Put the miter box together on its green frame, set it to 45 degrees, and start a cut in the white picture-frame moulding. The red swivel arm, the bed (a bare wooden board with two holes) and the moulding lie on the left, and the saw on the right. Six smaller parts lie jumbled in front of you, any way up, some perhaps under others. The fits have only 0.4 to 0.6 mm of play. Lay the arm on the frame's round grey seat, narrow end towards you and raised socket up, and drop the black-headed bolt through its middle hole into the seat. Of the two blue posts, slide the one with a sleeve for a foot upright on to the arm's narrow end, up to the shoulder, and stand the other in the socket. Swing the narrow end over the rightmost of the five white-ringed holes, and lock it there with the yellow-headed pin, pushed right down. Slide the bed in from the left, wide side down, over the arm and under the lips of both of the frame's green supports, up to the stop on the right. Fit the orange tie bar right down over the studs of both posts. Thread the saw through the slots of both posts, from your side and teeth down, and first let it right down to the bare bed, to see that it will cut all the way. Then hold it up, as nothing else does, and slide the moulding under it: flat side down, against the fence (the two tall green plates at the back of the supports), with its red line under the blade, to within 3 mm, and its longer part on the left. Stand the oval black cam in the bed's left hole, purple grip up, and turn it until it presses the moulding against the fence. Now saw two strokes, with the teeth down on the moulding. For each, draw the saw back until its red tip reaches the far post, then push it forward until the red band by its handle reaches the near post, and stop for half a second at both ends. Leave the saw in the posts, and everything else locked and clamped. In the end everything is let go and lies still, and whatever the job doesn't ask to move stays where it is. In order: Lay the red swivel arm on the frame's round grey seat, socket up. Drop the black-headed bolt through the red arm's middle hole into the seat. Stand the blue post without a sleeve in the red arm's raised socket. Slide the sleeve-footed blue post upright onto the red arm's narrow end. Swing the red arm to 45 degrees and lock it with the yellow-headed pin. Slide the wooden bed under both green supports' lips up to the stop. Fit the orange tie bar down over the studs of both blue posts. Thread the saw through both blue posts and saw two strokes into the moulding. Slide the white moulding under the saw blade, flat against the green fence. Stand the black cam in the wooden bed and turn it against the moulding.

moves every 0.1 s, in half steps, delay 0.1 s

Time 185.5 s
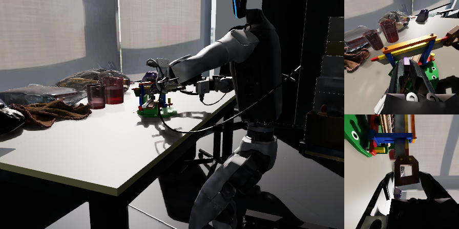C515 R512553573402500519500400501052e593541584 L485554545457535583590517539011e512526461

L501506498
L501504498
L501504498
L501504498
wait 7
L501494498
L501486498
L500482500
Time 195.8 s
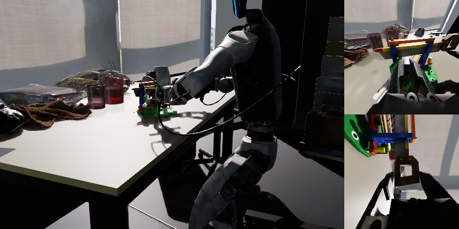C515 R512553573402500519500400501052e593541584 L485556541458513590591502542011e518534458

hold
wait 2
L499498502499488502490
L497500501501476503490
L499500502500466500490
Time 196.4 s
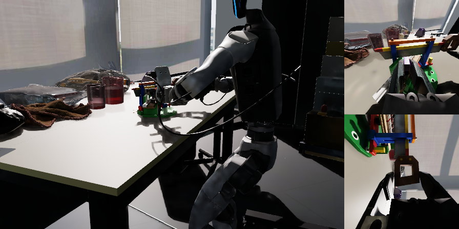C515 R512553573402500519500400501052e593541584 L485556541450512586587502550011e519535459

L497500501500462500490
L497500501500462500490
L498502499500462500490
L500502500497476501490
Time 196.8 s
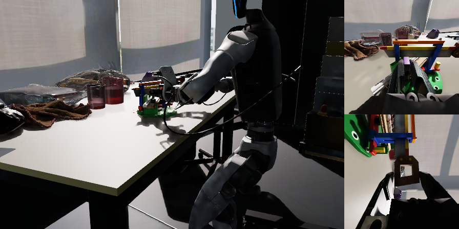C515 R512553573402500519500400501052e593541584 L484556541434511574575502567011e520538461

L500502500497488501490
L502500501
hold
hold
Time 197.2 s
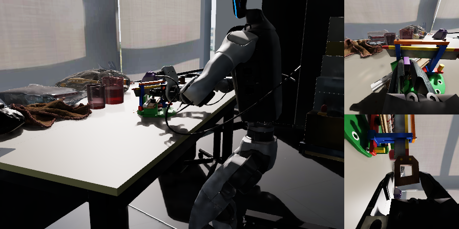C515 R512553573402500519500400501052e593541584 L484556541430511571571503570011e520540463

hold
hold
hold
L501502498501486498490
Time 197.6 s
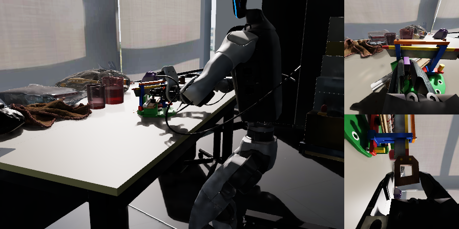C515 R512553573402500519500400501052e593541584 L484556541430511570571504570011e520541464

L499502497501472498490
L498502495501466498490
L498500495500466500490
L496500494500468500490
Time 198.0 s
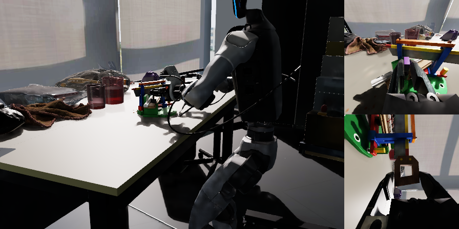C515 R512553573402500519500400500052e593541584 L485556541419512557557502582011e521545468

L496502494500470500490
L496502494500472500490
L496502494500470500490
L496502494499480502490
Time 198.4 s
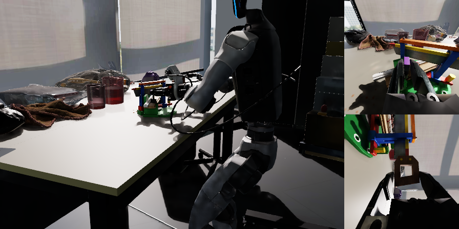C515 R512553574402500519500400500052e593541584 L484556541409512540541502591011e522548474

L496502494499490502490
L497502496
L497502496
L497502496
L497502496
L497502496
L497502496
L497502496
L497502496
L497502496
L497502496
L497502496
R498502504502496501490 L497502496500498500515
R494502508502492501490 L497502496500498500515
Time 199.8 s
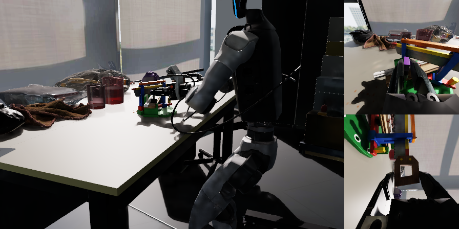C515 R512553574402500518500400500052e594541584 L484556541408512538539503592014e523549476

R496510507 L498500499500500500518
R497516505 L502494505503502499508
R500518504 L519492498503504499500
R501518503 L535488488
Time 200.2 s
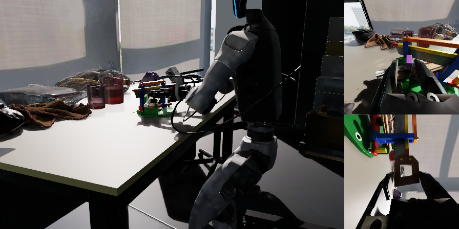C515 R511554574401499515501400499052e594540585 L484557540408513537538503593032e523549474

R504512506 L542484479502512501500e524504461
R506508510 L538480474501520503500e522494444
R513504513 L526470466503532504519
R518504518 L522462466504542504519
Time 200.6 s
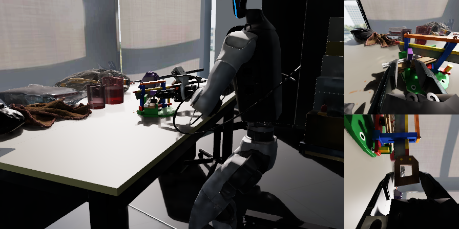C515 R512555575401499515501400499052e595540585 L490556534412514546547506588041e526546465

R518504518 L521462463506548501529
R518504518 L522460466508552497521
R514504516 L514468480508536497511
R512504513 L510476498510518498500
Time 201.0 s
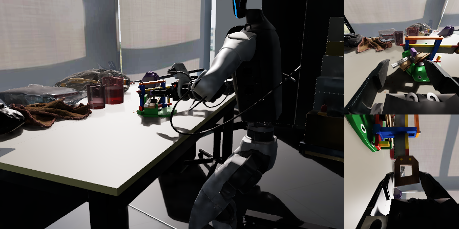C515 R515555577401498515501400499052e597538585 L492552526427514567568506573070e526534451

R507504508 L505486507507506499500
R504504506 L502494501
R502504505
R502504505
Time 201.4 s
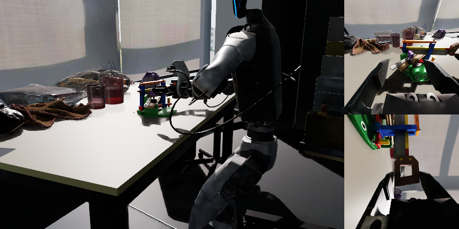C515 R516555578401499515501400500052e598537586 L493550527429513569570504571070e526531449

R502504505
R503504504
R503504504
R503504504
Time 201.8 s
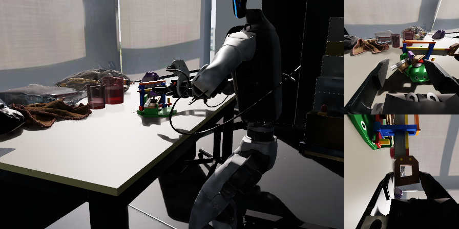C515 R516555578401499515501400500052e598538585 L493550527429513569570503571070e526531449

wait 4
R492502494
R485500486
R474500476
R467500468
R463500466
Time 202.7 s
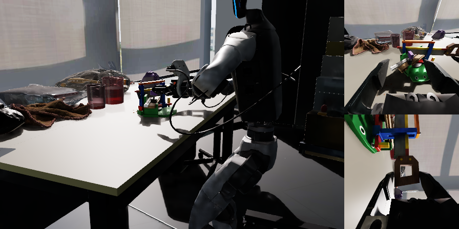C515 R511555574401499516501400501052e594541584 L493550527429513569570503571070e526531449

R463500466502500501490
R473500473
R481500479
R490500488
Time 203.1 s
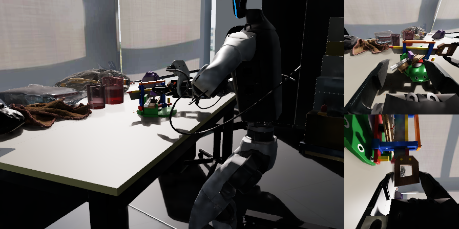C515 R507555570401499516501400500052e589544582 L493550527429513569570503571070e526531449

R493500492
R496500494
R496500494
R496500494
R496500494
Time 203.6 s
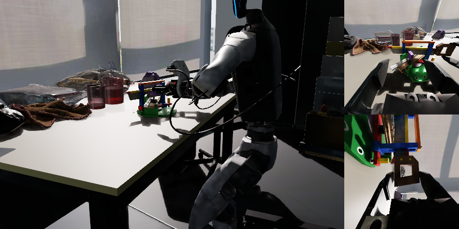C515 R506555570401498516502400500052e588545582 L493550527429513569570503571070e526531449

R498500495
hold
hold
hold
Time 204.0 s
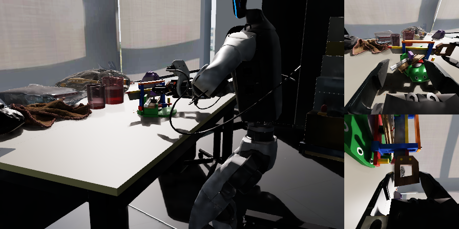C515 R506555570401499516501400500052e589545582 L493550527429513569570503571070e526531449

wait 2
R505502507
R512502517500498500490
R524502528
R534502535
R538502535
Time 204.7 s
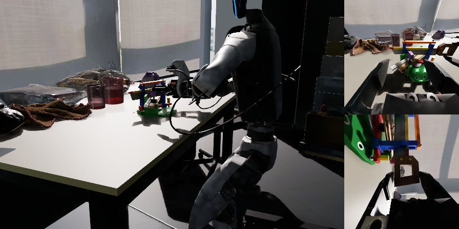C515 R510555573401498514502400499052e593541584 L493550527429513569570503571070e526531449

R538502535497500496490
R529500528
R521500521
R512502513
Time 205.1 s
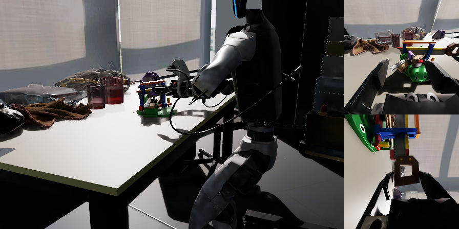C515 R514555577401499514501400500052e597538586 L493550527429513569570503571070e526531449

R509502509
R505504507
R505502507
R505502507
R505502507
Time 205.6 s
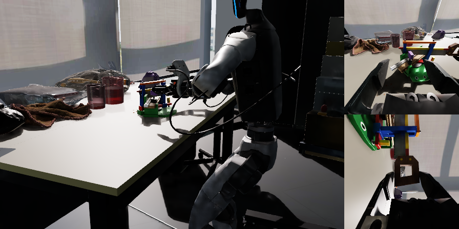C515 R515555578401499514501400500052e598537586 L493550527429513569570503571070e526531449

R504502504
R503502504
hold
hold
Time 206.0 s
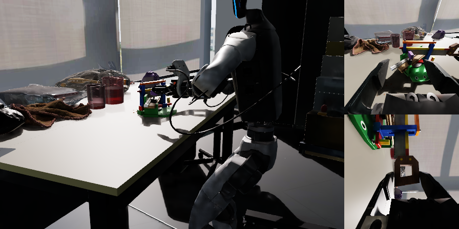C515 R515555578401499514501400501052e597538586 L493550527429513569570503571070e526531449

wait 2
R495500493500504500490
R487500485
R475498474
R467496468
R464498464
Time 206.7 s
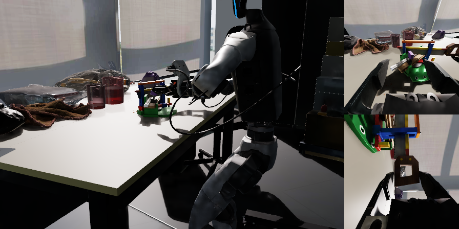C515 R511555574401500517500400501052e594541584 L493550527429513569570503571070e526531449

R463498466
R471500472
R479498479
R489500486
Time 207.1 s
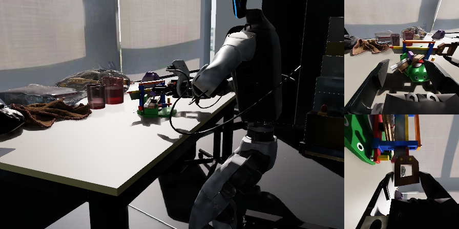C515 R507555571401500517500400500052e589544582 L493550527429513569570503571070e526531449

R494498490
R496498491
R496498491
R496498491
R496498494
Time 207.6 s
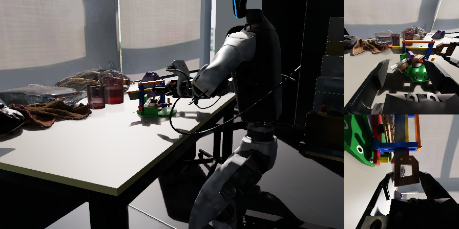C515 R506555570401499517501400500052e588545582 L493550527429513569570503571070e526531449

R496498494
R498498495
R499498497
hold
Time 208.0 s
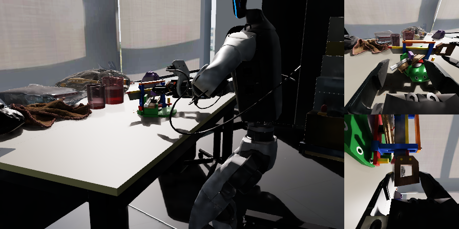C515 R506555570401499516501400500052e588545582 L493550527429513569570503571070e526531449

hold
hold
R501500498499500502514
hold
R500502500499500502509
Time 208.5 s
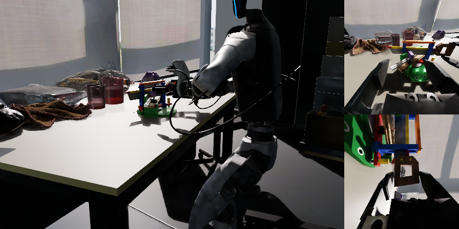C515 R506556570401501516499400500064e588545582 L493550527429513569570503571070e526531449

R498498504
R498506504501502503505
R496510503501500503505
R497514505501500503506
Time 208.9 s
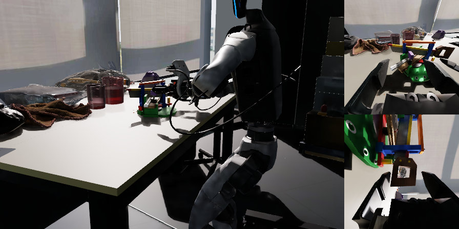C515 R506558570401501515499400500068e588545581 L493550527429513569570503571070e526531449

R497516505
R512508508
R524500510
R538492514500502504505
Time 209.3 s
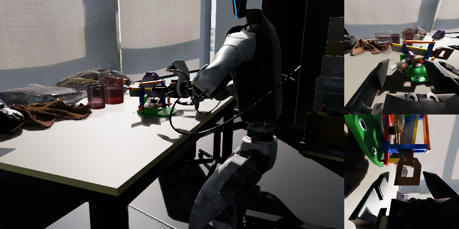C515 R509561571401502515498400500072e591544582 L493550527429513569570503571070e526531449

R542486514499500506505
R550480516
R555472516
R559458516
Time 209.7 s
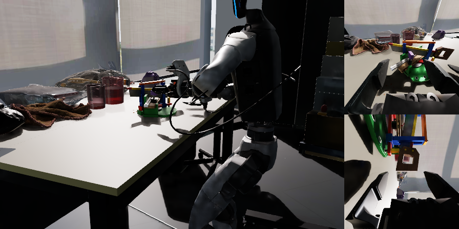C515 R518560574401502515498400499075e598540583 L493550527429513569570503571070e526531449

R559448516
R536458509499500506500
R511472501499500506500
R498486499
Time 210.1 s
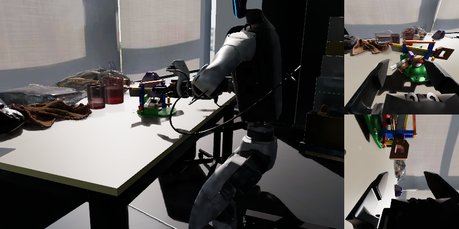C515 R525554575401501515499400500075e605533585 L493550527429513569570503571070e526531449

R501494503
R501496503
R501496503
R501496503
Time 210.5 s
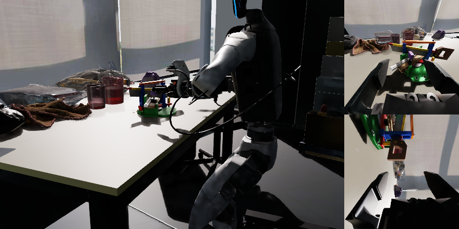C515 R525554575401500515500400500075e605533585 L493550527429513569570503571070e526531449

hold
hold
hold
hold
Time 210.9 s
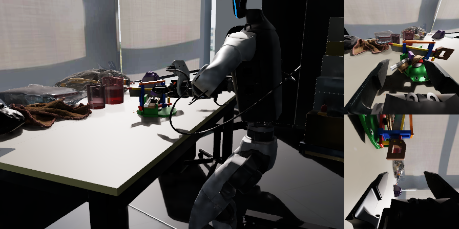C515 R525554576401499515501400500075e605533585 L493550527429513569570503571070e526531449

hold
hold
hold
hold
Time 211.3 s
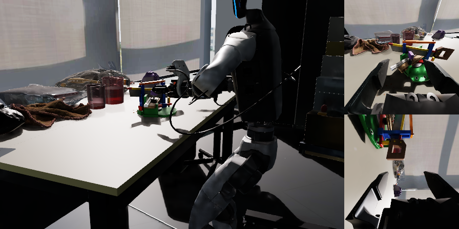C515 R525554576401499515501400500075e605533585 L493550527429513569570503571070e526531449

hold
hold
hold
hold
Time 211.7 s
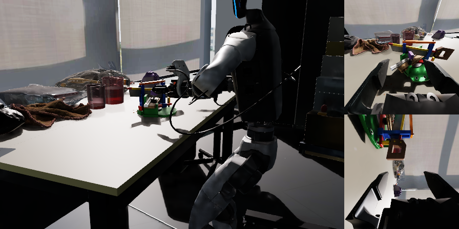C515 R525554576401499515501400500075e605533585 L493550527429513569570503571070e526531449

hold
hold
hold
hold
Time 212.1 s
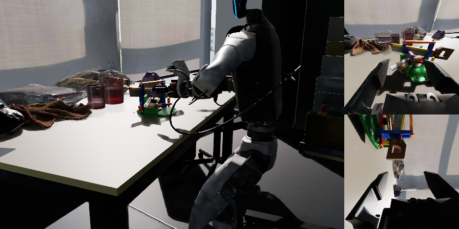C515 R525554576401499515501400500075e605533585 L493550527429513569570503571070e526531449

done
